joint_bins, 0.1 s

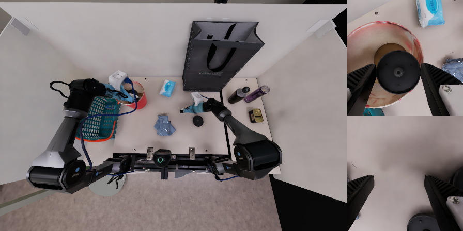R joints 11 100 -57 35 38 -29, 346 -123 32, 22 41 -89, 32 -89 -33, 85. L joints -4 89 -81 -11 63 28, 381 222 185, 38 -20 -90, -48 -88 -1, 72. Camera 110 -25 690, 28 0 -96, 1 -100 0

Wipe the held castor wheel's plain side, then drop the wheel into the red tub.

127 125 128 112 125 144 231 129 129 130 130 125 126 149
